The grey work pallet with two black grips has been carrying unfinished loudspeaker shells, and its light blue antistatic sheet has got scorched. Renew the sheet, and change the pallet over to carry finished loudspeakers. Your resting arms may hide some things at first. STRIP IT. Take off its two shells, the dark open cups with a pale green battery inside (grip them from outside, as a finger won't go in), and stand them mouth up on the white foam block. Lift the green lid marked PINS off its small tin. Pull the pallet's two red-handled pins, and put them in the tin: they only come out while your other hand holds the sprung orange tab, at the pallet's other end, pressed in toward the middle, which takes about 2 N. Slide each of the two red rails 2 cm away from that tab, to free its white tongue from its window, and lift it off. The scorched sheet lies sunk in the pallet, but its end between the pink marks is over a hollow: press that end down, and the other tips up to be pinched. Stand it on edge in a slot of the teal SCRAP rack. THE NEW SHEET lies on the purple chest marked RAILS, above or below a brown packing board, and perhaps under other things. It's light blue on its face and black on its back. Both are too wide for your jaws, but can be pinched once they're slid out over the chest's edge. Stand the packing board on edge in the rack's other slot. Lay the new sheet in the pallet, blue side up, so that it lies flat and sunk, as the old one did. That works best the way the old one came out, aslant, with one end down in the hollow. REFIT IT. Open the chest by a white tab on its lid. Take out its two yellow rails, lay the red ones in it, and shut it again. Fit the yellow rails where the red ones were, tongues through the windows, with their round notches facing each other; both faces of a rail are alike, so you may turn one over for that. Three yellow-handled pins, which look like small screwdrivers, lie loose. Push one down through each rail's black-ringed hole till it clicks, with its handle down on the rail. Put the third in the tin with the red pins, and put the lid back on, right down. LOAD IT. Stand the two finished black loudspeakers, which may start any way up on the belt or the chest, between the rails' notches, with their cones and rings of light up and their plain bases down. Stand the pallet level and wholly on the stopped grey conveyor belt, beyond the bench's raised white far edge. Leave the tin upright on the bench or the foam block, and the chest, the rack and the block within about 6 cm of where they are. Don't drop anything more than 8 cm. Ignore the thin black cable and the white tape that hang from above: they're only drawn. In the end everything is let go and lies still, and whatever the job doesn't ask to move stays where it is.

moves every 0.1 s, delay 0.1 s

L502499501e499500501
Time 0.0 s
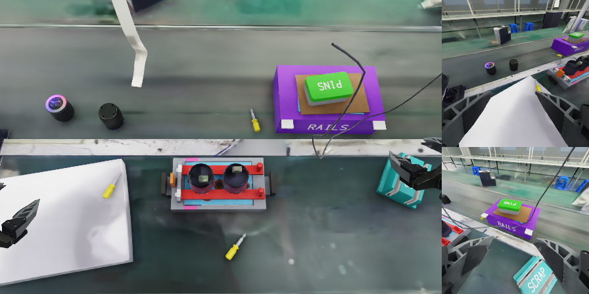C567 R597664317469558575593500538079e601658200 L397665294532559574592502460079e406660181

L506497505501503500500e495499504
L513494511502507501500e490498508
L520492515503510501500e484497513
L527489518504513501500e481496517
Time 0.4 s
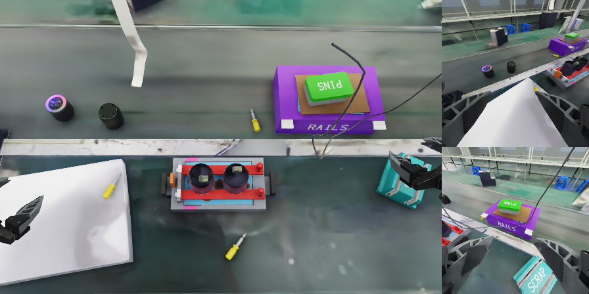C567 R597664317469558575593500538079e601658200 L400664297536558573589503454079e403659183

L533487521504515501500e477494521
L539486522504518501500e474491526
L545485520505520502500e472488529
L549485518504521502500e472485532
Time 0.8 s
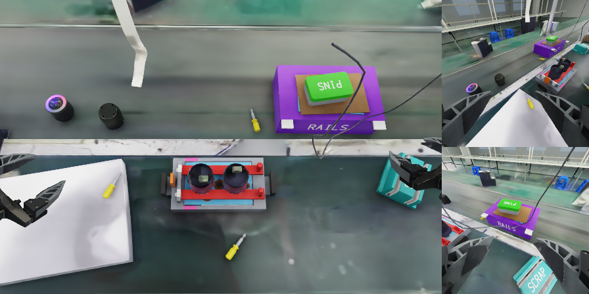C567 R597664317469558575593500538079e601658200 L414658306551554567576508435079e393656192

L553486514503523503500e472481537
L555487510503523503500e473476540
L556489506502524504500e475471541
L556493500501524505500e477466544
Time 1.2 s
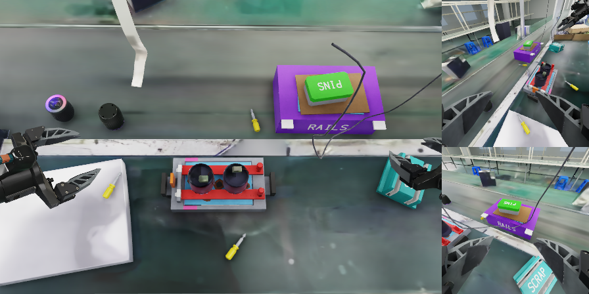C567 R597664317469558575593500538079e601658200 L436652311568554550551514415079e382647207

L554497496500523506500e482461544
L550501491498522506500e486456543
L545504488497521507500e491452543
L539508486496519509500e497449541
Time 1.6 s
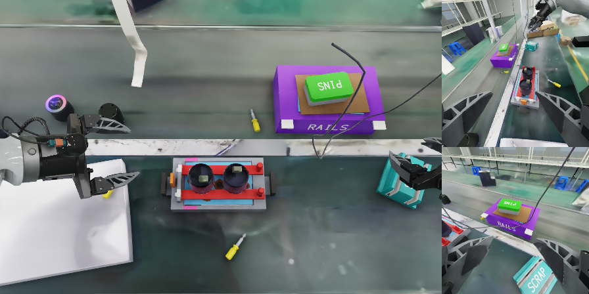C567 R597664317469558575593500538079e601658200 L458651310576560525519516403079e375631224

L533512485495518510500e503446539
L527515485495516510500e509444536
L518518486495512511500e515442529
L511518488494509512500e520442524
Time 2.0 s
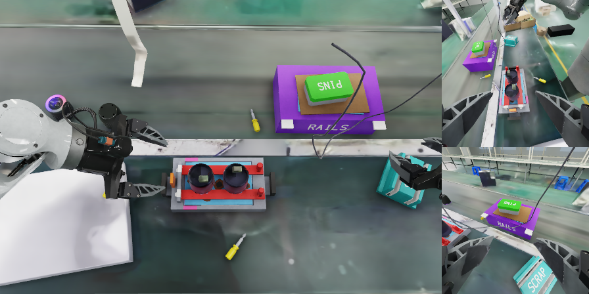C567 R597664317469558575593500538079e601658200 L471655304571570502493510401079e376609240

L504518491494506513500e526444521
L498518495496504513500e530446516
L493517498497502513500e533449511
L488516501497499513500e536452507
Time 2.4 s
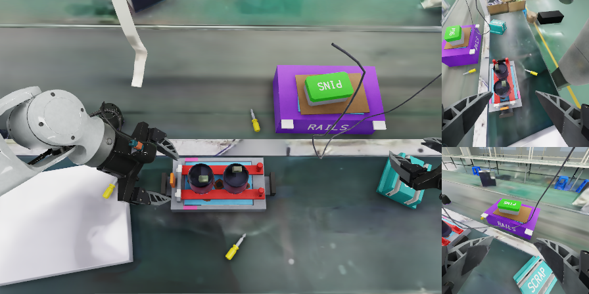C567 R597664317469558575593500538079e601658200 L474662300558581491484500401079e387586248

L484513504498498513500e538456504
L481510507500497513500e539461501
L480507510501495512500e539465498
L479505512502494511500e538470496
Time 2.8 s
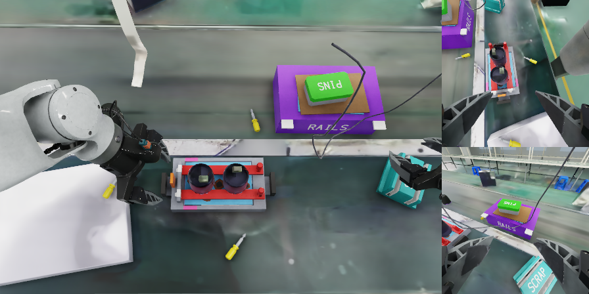C567 R597664317469558575593500538079e601658200 L468667301544589490487495401079e402569250

L479502513502495510500e536475495
L480500512503495509500e533480494
L481498512503495507500e529484493
L483497510503495506500e525487494
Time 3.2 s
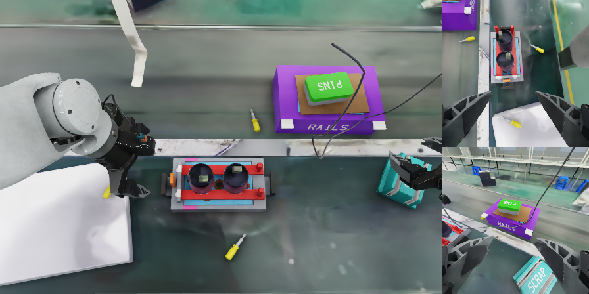C567 R597664317469558575593500538079e601658200 L460668306532594495494497400079e416560249

L486497510503496505500e520490495
L490497507503498504500e515493496
L494498505502498502500e509496498
L498499502e503499499
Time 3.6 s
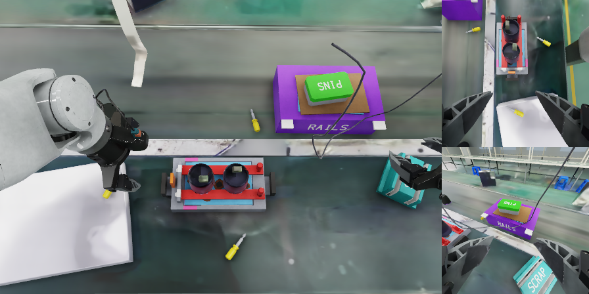C567 R597664317469558575593500538079e601658200 L455667309526596500499500400079e423556247

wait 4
R498499501500499500500e501499501
R492497505501496499500e504496504
R482494510501492498500e509492509
R473492514502488496500e514488514
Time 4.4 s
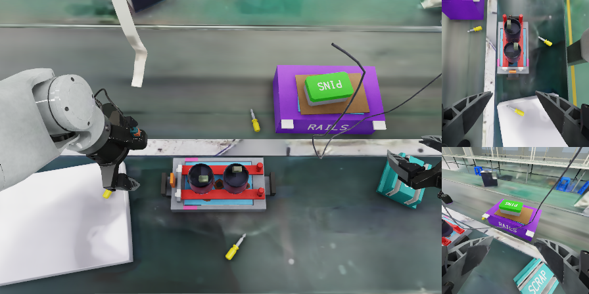C567 R594663319467558575591499541079e603657201 L455667309526597500500500400079e424556247

R465490517502484495500e517483518
R457490517502482495500e519478522
R451490515502479494500e521473526
R448493512501477493500e520468529
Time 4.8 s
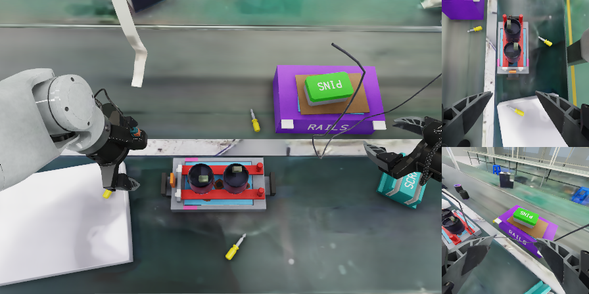C567 R579659325454558568579492561079e609649209 L455667309526597500500500400079e424556247

R445496508500476492500e519462532
R445500503499476491500e517457533
R448504497498476491500e513453534
R452508492496476491500e508448534
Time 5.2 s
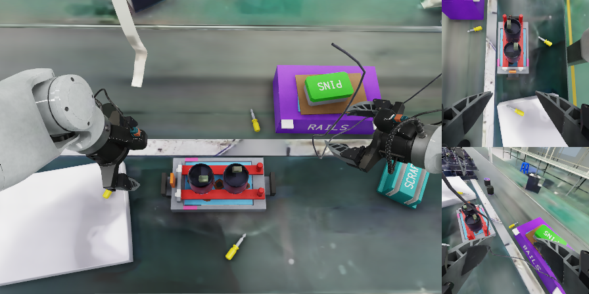C567 R556657326440563549553484584079e616634221 L455667309526597500500500400079e424556247

R458513487495478490500e503444534
R466518483494479489500e497443532
R474520480492481489500e491439530
R487518482493484488500e485438527
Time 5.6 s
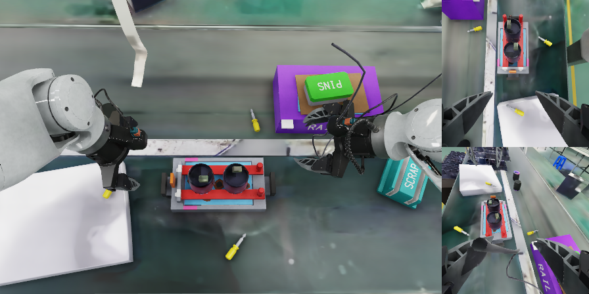C567 R540663320436573524521486597079e616612234 L455667309526597500500500400079e424556247

R495517482493487488500e479440523
R503517482492490488500e473442520
R510514485493492488500e468445516
R517511487494494488500e465448513
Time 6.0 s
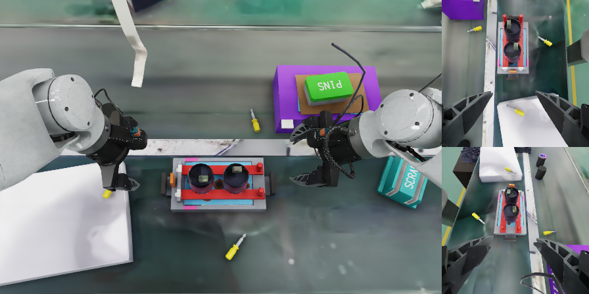C567 R537669312446584505501494600079e607588243 L455667309526597500500500400079e424556247

R522507490495497488500e462453508
R525503493496499488500e460457505
R527499495498500489500e460462503
R527496497499501490500e461468500
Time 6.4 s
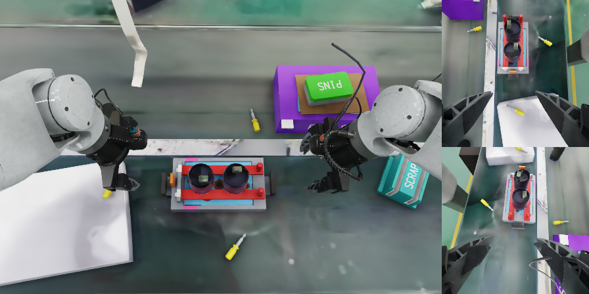C567 R545671308459591498496501600079e592570246 L455667309526597500500500400079e424556247

R526493499500502491500e463473499
R524491501501502492500e466478498
R521491502501502492500e471483498
R517492502501502494500e476488498
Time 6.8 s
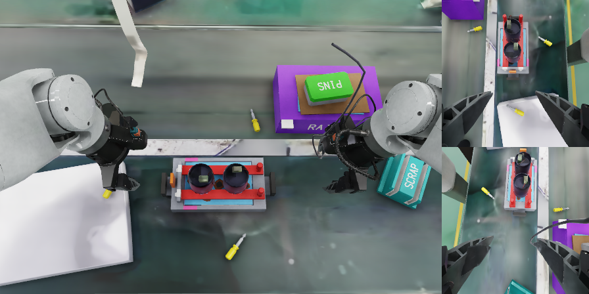C567 R554669308469595498498501600079e578560246 L455667309526597500500500400079e424556247

R512493501501502496500e482491498
R508496501501502497500e490495498
R504498501e496498499
hold
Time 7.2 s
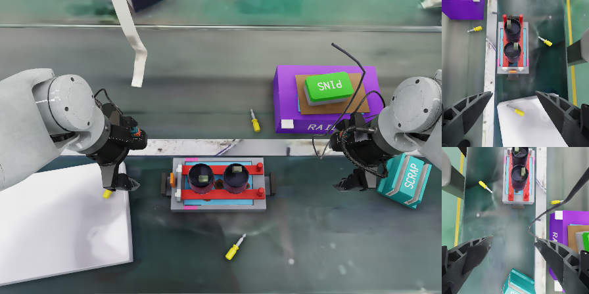C567 R559667308474597500501500600079e572557245 L455667309526597500500500400079e424556247

hold
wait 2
L507504500500500501500
L515509501
L533520500499501503500
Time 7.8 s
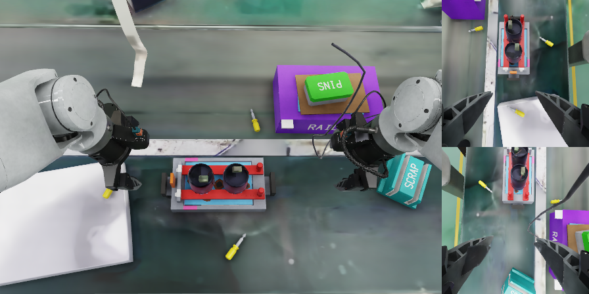C567 R559667308474597500501500600079e572557245 L457667310526597501501501400079e426556248

L547529501499501505500
L555532499499502505500
L555532500499502505500
L541524499500502503500
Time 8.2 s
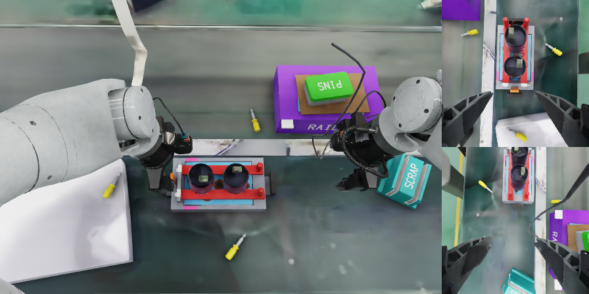C567 R559667308474597500501500600079e572557245 L475678311520598501502500400079e436558259

L527516499500502502500
L512507500
L506502500
L502500501
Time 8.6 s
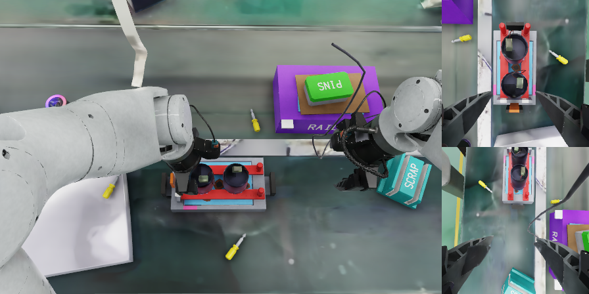C567 R559667308474597500501500600079e572557245 L483684311517599500500500400079e444561265

hold
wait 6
L502508499
L503517499
L505526498
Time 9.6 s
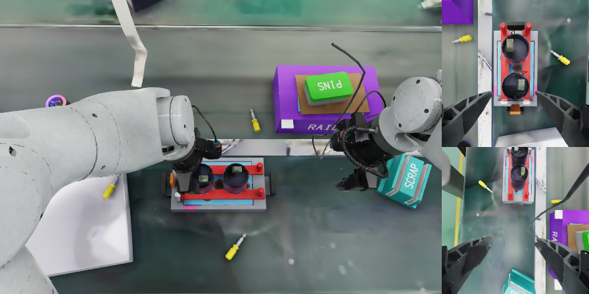C567 R559667308474597500501500600079e572557245 L484686312517599501500501400079e445562267

L505531498
L505528497
L503523498
L501512499499500500471
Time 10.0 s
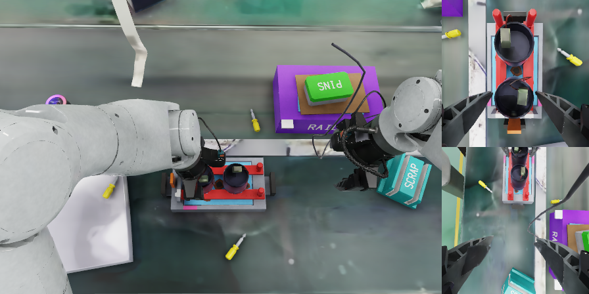C567 R559667308474597500501500600079e572557245 L486696311517599500500500400079e448566273

L500504500500500500471
L499500501500500500483
L499500500500500500489
L499500500500500500489
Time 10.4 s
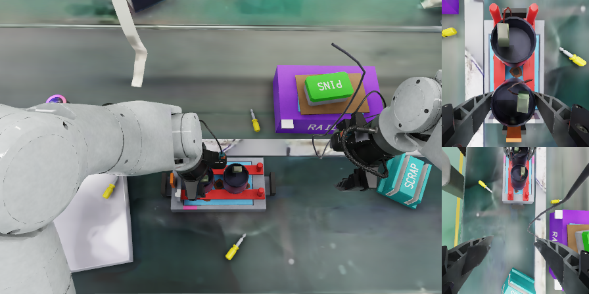C567 R559667308474597500501500600079e571557246 L487698311517598500500500400062e448568275

L499500500500500500489
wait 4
R501501508500499499500 L500492500
R502501516500498498500 L500483500
R506504535500497494500 L495464500
R509507550500496491500 L491449498501498500490
R510509561500495489500 L486438499502497500490
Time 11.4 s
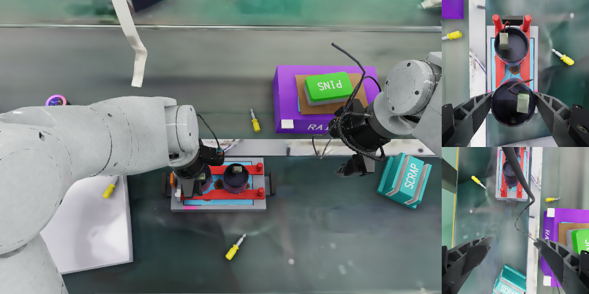C567 R560667319480598501498499600079e569559253 L485689310517599499500499400062e445563269

R511510567499494489500 L482432497501497499490
R511511569500494488500 L462457501501497499490
R511512570500495488500 L444483503502496499490
R510512564500495489500 L433506499500495500490
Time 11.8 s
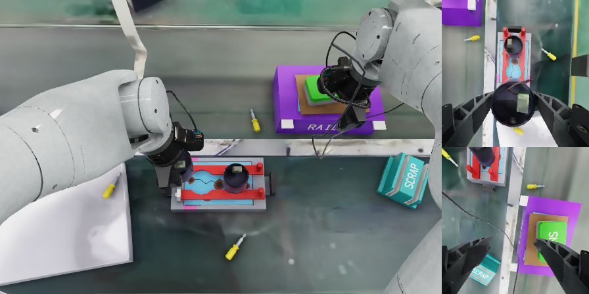C567 R564669346496600501491499600079e561570274 L473669309517599501503500400062e436555253

R509512560500495490500 L432515500500495500490
R506510542500497493500 L431520499499495500490
R503508528500498496500 L431519499499495499490
R503504512 L431519500499495499490
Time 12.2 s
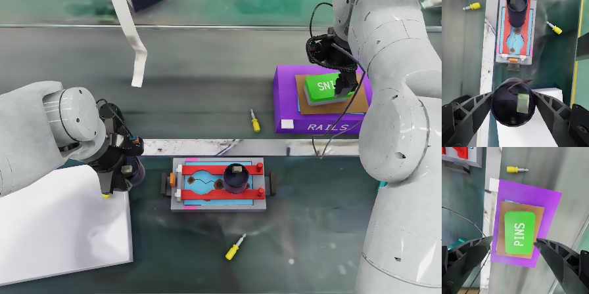C567 R567672366508600501485500599079e555587289 L445675308517599502508500400062e424557249

R501503504 L430519501500495500490
L430519500500495500490
L430519501500495500490
L434519501500496500490
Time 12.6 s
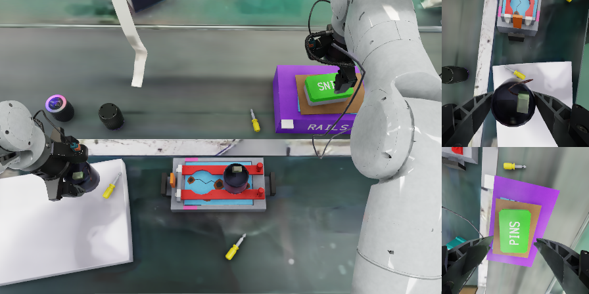C567 R567673368509600501484500599079e554591291 L417682308517598503512500401062e413562250

L438518500499496500490
L456516500499496500490
L471515501
L488516501
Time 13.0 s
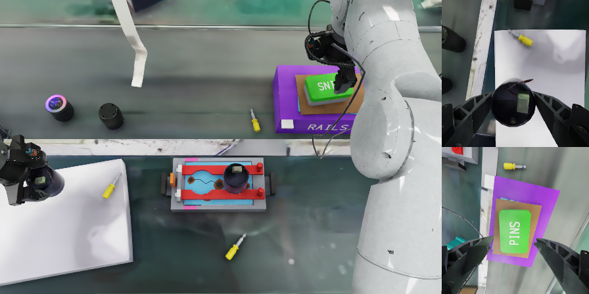C567 R567673368508600501484500599079e554591291 L397689307517598502516500401062e404568252

L495518501
L500514500
L500509501
L500504502501500500518
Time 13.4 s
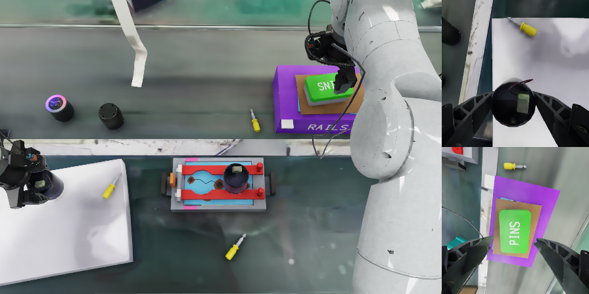C567 R567673368509600501484500599079e554591291 L394695307517598502517499401062e402571255

L500501502501500500518
L500500501500500500513
hold
hold
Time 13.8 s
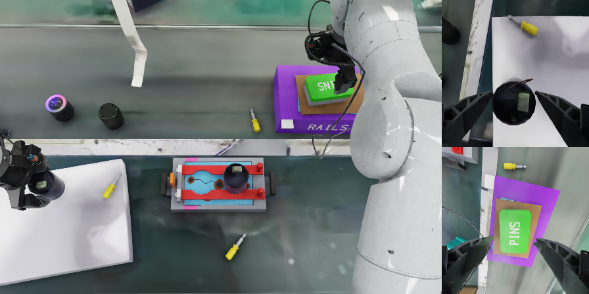C567 R567673368509600501484500599079e554591291 L394695307517598503517500401078e402572255

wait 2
L499494500
L499489500
L496477501
L494469500
